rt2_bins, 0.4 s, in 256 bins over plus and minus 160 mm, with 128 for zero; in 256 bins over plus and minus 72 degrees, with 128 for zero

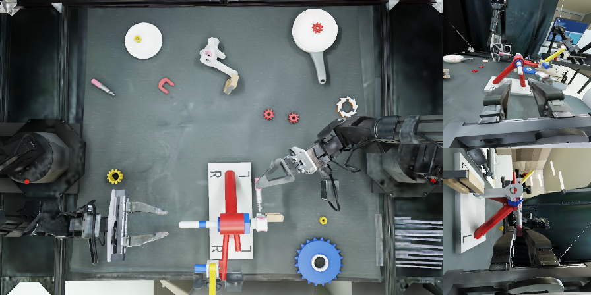R -60 -80 154, -56 83 -2, 1 3 100, 12. L -148 132 142, 2 -100 1, -98 -2 22, 36. Camera -21 -3 832, 6 1 -100, 0 -100 -1

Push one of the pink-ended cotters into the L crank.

0 128 128 128 128 128 128 255 126 113 128 128 129 127 105
